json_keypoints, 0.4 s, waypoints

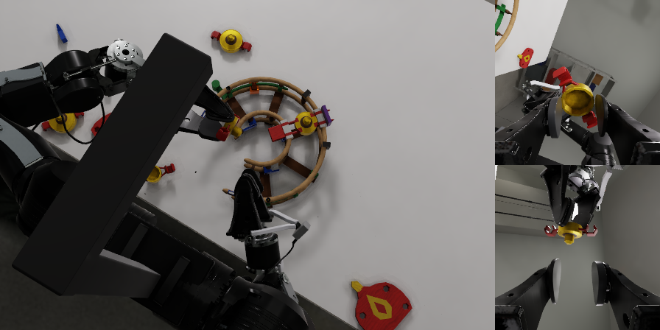R 190 -12 260, 75 57 35, -41 -4 91, 38. L 240 67 274, 5 -99 -9, 42 -6 90, 42. Camera 38 -107 1193, 18 11 -98, 53 -85 0
{"right": {"points": [100.1, -79.7, 217.7, 201.2, -10.8, 233.7, 177.9, -12.9, 286.2]}, "left": {"points": [234.4, 186.5, 284.8, 253.1, 65.2, 302.0, 227.0, 69.0, 246.1]}}

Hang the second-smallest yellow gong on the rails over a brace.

{"right": {"points": [100.1, -79.9, 216.9, 201.0, -10.8, 233.3, 177.3, -12.7, 285.8]}, "left": {"points": [245.2, 169.2, 288.7, 239.0, 48.9, 290.5, 233.5, 50.6, 271.3]}}
